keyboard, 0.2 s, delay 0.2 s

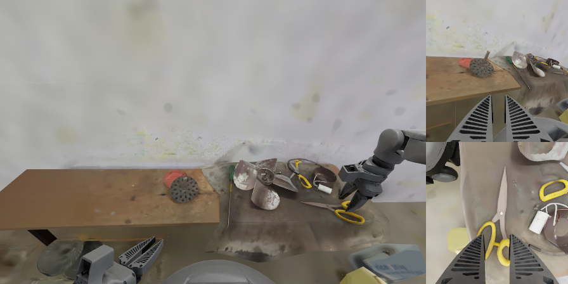R 565 630 439, -2 100 4, 13 -3 99, 52. L -176 574 252, 42 45 79, 91 -22 -36, 25. Base. Camera 690, 0 58 81, 100 -1 0

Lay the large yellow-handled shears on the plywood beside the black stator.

-
